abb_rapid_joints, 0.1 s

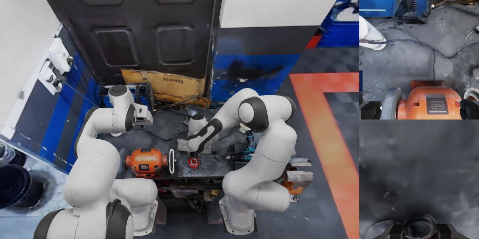R joints -18 33 41 -148 -19 151 94, 277 -41 19, -41 6 -91, -13 -99 0, 31. L joints 1 -39 0 -160 1 120 46, 322 267 319, -1 2 -100, 0 -100 -2, 78. Camera -143 24 1181, 50 1 -87, -1 -100 -2
T_ROB_R: MoveAbsJ [-18.2,33.3,41.3,-148.4,-19.2,151.1,93.6], vmax, fine, tool0;
T_ROB_R: g_MoveTo 30.7;
T_ROB_L: MoveAbsJ [1.1,-39.4,-0.3,-159.5,0.9,119.6,45.6], vmax, fine, tool0;
T_ROB_L: g_MoveTo 78.0;

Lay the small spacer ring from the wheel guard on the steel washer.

T_ROB_R: MoveAbsJ [-20.1,31.5,43.3,-149.0,-18.1,149.4,93.1], vmax, fine, tool0;
T_ROB_R: g_MoveTo 23.2;
